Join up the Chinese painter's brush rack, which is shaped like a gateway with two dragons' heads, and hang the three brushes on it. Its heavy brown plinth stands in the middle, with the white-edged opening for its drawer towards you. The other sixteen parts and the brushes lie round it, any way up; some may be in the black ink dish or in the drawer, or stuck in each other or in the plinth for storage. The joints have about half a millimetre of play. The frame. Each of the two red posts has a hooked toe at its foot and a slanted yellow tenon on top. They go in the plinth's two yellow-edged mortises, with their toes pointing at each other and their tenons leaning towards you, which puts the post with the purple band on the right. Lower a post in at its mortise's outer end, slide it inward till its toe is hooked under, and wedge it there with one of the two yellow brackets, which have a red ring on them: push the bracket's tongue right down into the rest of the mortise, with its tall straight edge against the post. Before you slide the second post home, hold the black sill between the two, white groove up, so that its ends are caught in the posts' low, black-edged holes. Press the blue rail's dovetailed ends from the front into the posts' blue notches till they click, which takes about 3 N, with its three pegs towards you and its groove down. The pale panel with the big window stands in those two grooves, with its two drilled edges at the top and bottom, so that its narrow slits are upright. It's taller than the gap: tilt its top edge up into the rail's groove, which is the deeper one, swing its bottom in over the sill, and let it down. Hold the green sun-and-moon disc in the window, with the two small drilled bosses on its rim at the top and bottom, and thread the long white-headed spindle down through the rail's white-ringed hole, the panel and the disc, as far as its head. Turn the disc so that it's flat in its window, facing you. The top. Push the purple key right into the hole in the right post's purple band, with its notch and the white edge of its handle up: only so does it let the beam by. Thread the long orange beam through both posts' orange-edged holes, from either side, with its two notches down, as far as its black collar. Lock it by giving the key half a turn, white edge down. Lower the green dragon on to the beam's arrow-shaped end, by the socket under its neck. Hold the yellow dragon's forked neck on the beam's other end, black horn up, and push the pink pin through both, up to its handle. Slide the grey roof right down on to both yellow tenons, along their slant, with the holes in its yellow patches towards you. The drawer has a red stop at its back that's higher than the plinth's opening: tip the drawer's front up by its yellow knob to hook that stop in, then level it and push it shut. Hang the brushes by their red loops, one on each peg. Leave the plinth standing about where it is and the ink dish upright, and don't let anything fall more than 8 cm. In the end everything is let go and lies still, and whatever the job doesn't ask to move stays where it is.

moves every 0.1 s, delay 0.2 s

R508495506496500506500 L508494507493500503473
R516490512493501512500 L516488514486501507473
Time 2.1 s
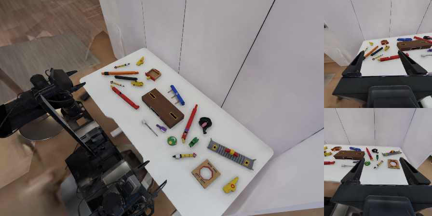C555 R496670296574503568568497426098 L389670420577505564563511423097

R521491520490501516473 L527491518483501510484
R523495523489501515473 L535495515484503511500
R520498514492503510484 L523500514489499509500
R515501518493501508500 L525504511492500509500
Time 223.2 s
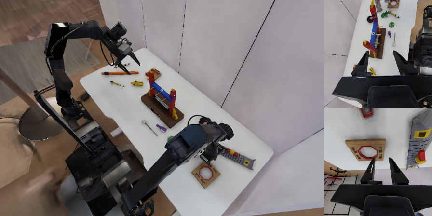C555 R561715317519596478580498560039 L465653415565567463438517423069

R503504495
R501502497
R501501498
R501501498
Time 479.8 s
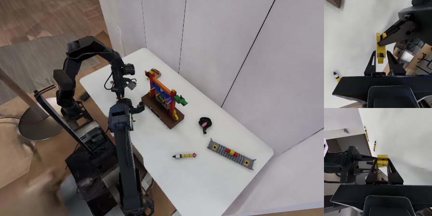C555 R443713410479543588504590457024 L437711411502590457468460414033

R500498500
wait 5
L500489506
L500479512
L502472517
L502472516
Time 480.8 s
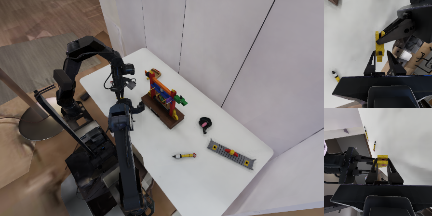C555 R443713410479543588504590457024 L436707412501590456469458415033

L501472515
L500472515
L501483510
L502494506
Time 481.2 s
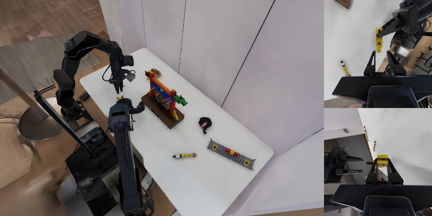C555 R443713410479543588504590457024 L436697417501590456469458415033

hold
hold
hold
hold
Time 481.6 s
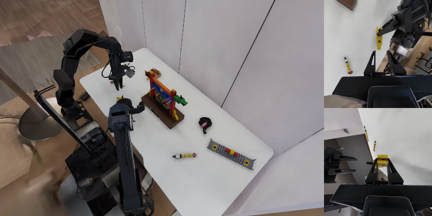C555 R443713410479543588504590457024 L436695419503590457468460414033

R500484495504503502490 L501479501499500497500
R501469489509507504490 L503457501496500495500
R501465491513509505490 L510450503494500488500
R502472495513510505490 L515456503493500484500
R501488498507506503490 L510476503496499490500
R507486503506506502490 L509486503496500491500
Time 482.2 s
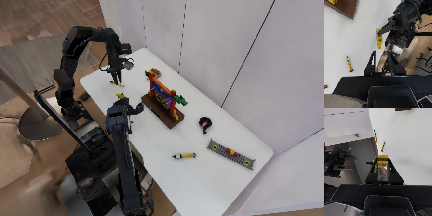C555 R445701408489527596494596472024 L439679419512585449462457418033

R516477508508509503490 L510487502495502488500
R516477508508508504490 L509489504496501489500
R518474509508510504490 L510490505495501488500
R524471511509514504490 L513489506494502485500
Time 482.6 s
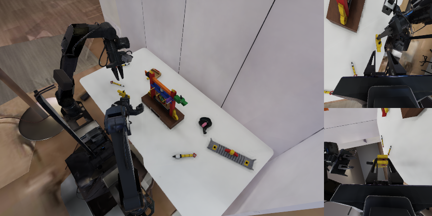C555 R448696409496520598488597480024 L442674420523580445455459421033

R516478508507509503490 L509494506497500490500
R517478507505509503490 L509495506497501490500
R524476506505512503490 L511492504496502486500
R520476506505510503490 L509495505496501490500
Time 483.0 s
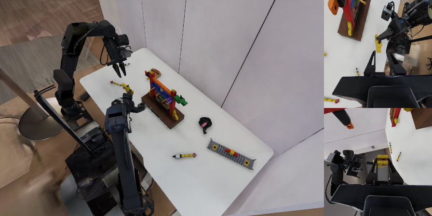C555 R455689412510513599482598489024 L446670421534572440445463425033

R520476502504509503490 L508496505497501491500
R523475499503510503490 L510495504496502489500
R525472498504510503490 L510495505497502489500
R525471493503509502490 L514494505496503488500
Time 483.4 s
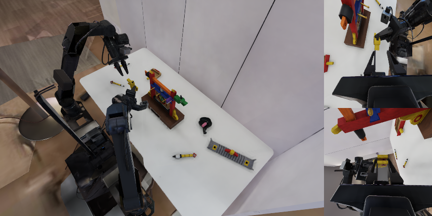C555 R464681413524510597477597496024 L450668423543563435438468428033

R525474487500508501490 L519491503495503487500
R519478488500506501490 L515494503496502491500
R510487494501503501490 L516494497496503493500
R503497498 L518493492496504494500
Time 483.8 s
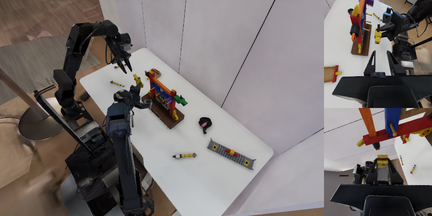C555 R472671409534508594475597501024 L456665424549553431431475432033

R502502500 L519494490497505494500
R502501500 L514496492498503496500
L510498492498502497500
L508498491498502498500
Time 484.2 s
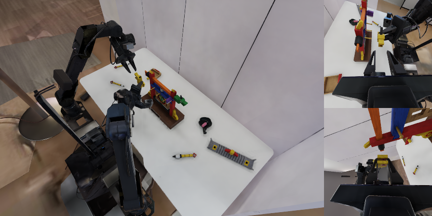C555 R472670409534508594475597501024 L462663422549546426426478436033

L507499491498502498500
L507500492
L506500493498500499500
L505499492498501499500
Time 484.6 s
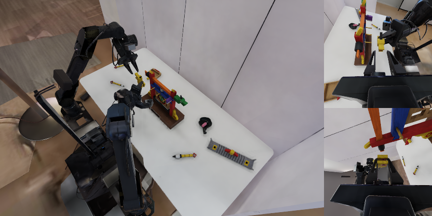C555 R473670409534508594475597501024 L464663420549544425424479438033

L504498491
L503498493499501499500
L501498496
L500498498
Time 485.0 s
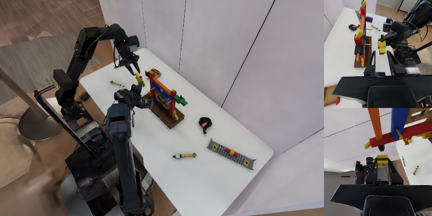C555 R473670409534508594475597501024 L466663417549543424424479439033

hold
hold
hold
hold
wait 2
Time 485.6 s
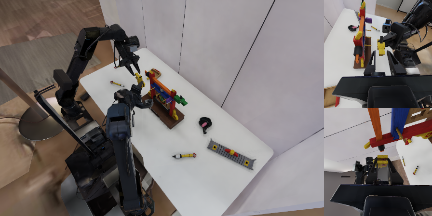C555 R473670409534508594475597501024 L466662417549542424423479439033

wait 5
L504503495
L507505490
L505504489500500500500
L503504492
L503504494
L504504494
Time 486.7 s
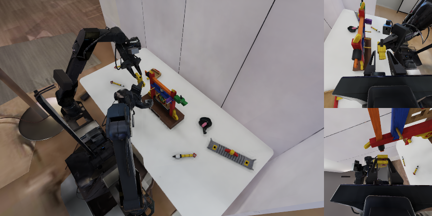C555 R473670409534508594475597501024 L469664414550541424424479439033

L503504493
L503504494
L503504494
L503503496
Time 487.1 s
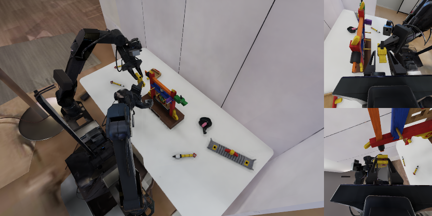C555 R473670409534508594475597501024 L470665411550541424424479439033

L501502498501500500466
L500501500501499500466
L500501500501499501479
L500501500500500501479
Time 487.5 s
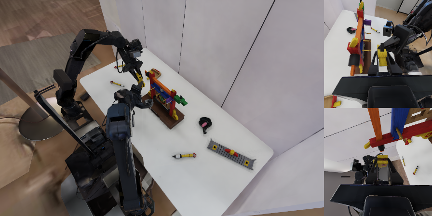C555 R473670409534508594475597501024 L471666410550541424423480439021

L500501500500500501479
hold
hold
hold
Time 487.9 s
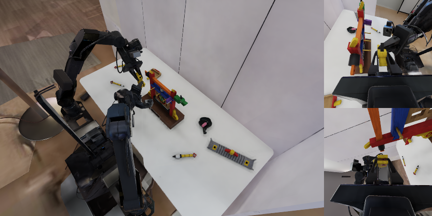C555 R473670409534508594474597502024 L471666410550541424424480439021

hold
R500500500499500500514
R500500500499500500512
R500501500500500500510
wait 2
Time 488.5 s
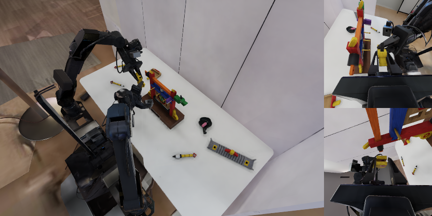C555 R473670409534509593474597501034 L470666410550542424424479439021

hold
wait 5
R494498490
R490497482
R488497480
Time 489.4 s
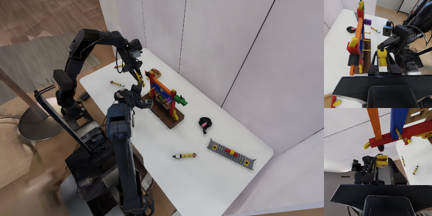C555 R473671408535508593474597501034 L471666410550541424424479439021

R489495487
R492497489500498500500
R494497488
R493496488
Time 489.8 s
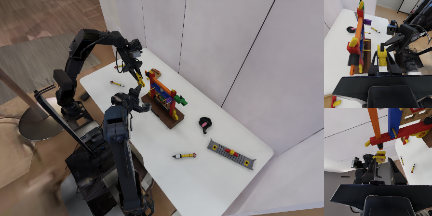C555 R471670402535509593475597500034 L471666410550541424424479439021

R493497490
R494498492
R495498492
R495497492
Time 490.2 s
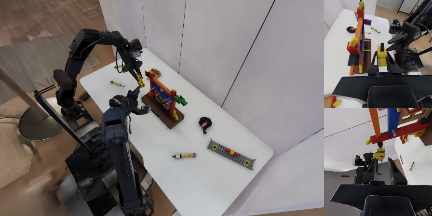C555 R469670399535509593475597500034 L471666410550541424424479439021

R494497492
R495497495
R497498498
R498498499
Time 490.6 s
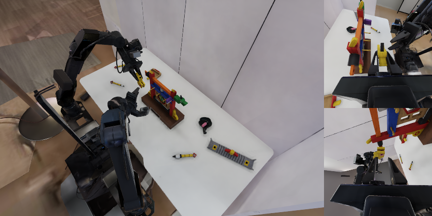C555 R468670396535509593475597500034 L471666410550541424424479439021

R498498499
R498498499
R498498499
R498499499
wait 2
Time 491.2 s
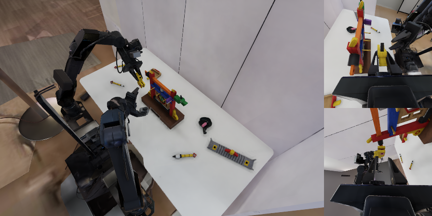C555 R468669396534509594475597500034 L471666410550541424424479439021

hold
hold
R510500489497499498489 L492496493
R519500477493497495489 L484493485500500499490
R517498482495499496493 L486492487
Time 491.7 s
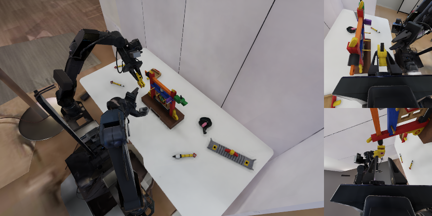C555 R467669395533510594475597499031 L470666410550541424424479439021

R521500481495500497500 L482493483500500497490
R522506477492497495500 L477497478500499497490
R529506471491497494500 L469497472500500497490
R531504471491498494500 L469495475501501495490
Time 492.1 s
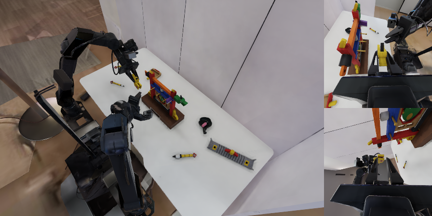C555 R474670387529516594482598489024 L464665403552540424425480438021

R531507472490498494500 L471498480500500495490
R531507472490497494500 L472500483500499495490
R532507473490497493500 L479500492500500495490
R533508473490497493500 L485500501500500495490
